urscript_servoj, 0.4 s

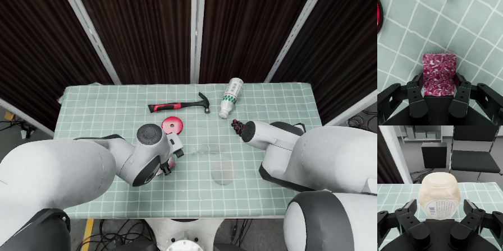R joints 5 18 -13 -137 -79 127 104, 463 -473 98, 3 -83 -56, -100 -3 -1, 85. L joints -5 15 -15 -148 13 162 -17, 407 87 25, 0 0 -100, -86 -51 0, 55. Camera 192 -24 895, 41 1 -91, 3 -100 0
servoj([0.0920, 0.3094, -0.2292, -2.3875, -1.3870, 2.2231, 1.8105]) # right
rq_move(0) # right
servoj([-0.0801, 0.2582, -0.2603, -2.5867, 0.2214, 2.8283, -0.2916]) # left
rq_move(90) # left

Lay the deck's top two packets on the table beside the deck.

servoj([0.1102, 0.2702, -0.2151, -2.4027, -1.3543, 2.1933, 1.7880]) # right
rq_move(120) # left
